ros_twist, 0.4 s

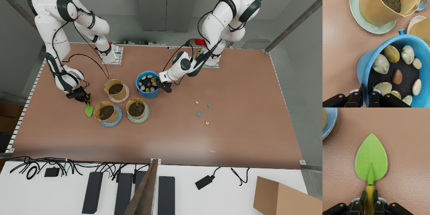R 507 -645 17, 45 14 -88, 31 -95 0, 17. L 405 6 175, -6 -45 -89, -38 -82 44, 11. Camera 875 27 1047, -31 0 -95, -3 100 1

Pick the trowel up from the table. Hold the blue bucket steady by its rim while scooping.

right_twist: {linear: {x: -0.005, y: 0.014, z: 0.111}, angular: {x: -0.04, y: 0.10, z: -0.01}}
right_gripper: {position: 0.000}
left_twist: {linear: {x: 0.000, y: 0.000, z: 0.000}, angular: {x: 0.00, y: 0.00, z: 0.00}}
left_gripper: {position: 0.000}
